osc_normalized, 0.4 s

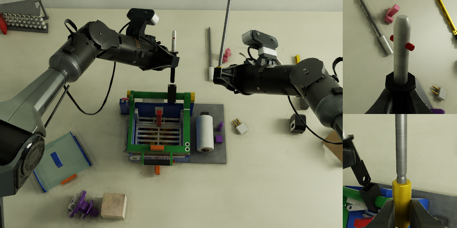R 402 -133 175, 41 58 -70, 17 -81 -57, 15. L 455 -19 161, 26 -70 -67, -50 -69 53, 14. Camera 3 2 849, 42 -3 -91, 0 -100 4

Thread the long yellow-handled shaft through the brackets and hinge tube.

[-0.066, -0.022, 0.079, -0.057, -0.072, 0.073, 1.00, 0.000, 0.000, 0.000, 0.000, 0.000, 0.000, 1.00]
